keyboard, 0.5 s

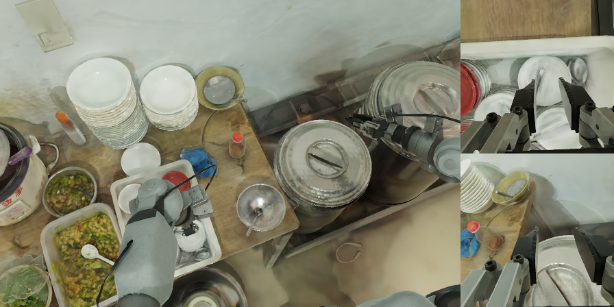R 350 1052 568, -62 50 60, 78 37 50, 36. L -100 1129 277, 14 99 8, 36 3 -93, 22. Camera 1280, 0 92 40, 100 0 0

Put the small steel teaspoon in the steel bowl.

L> a38 f52 w2 k2 e11 j3
